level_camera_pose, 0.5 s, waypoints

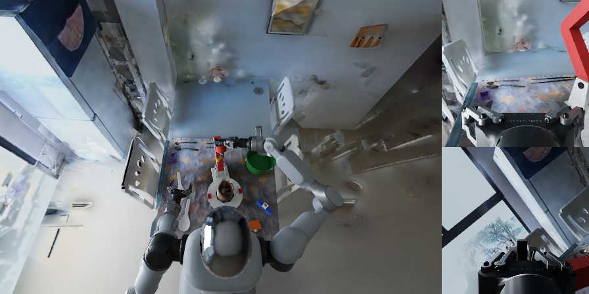R -3 1012 616, -96 22 18, 28 60 75, 19. L -197 1282 508, 13 32 94, 99 1 -15, 102. Camera 1425, 2 87 50, 100 -2 0
R499753404404522518528560575019 L451820377513532594599501485102

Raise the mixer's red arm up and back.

R495756423408535519539569561000
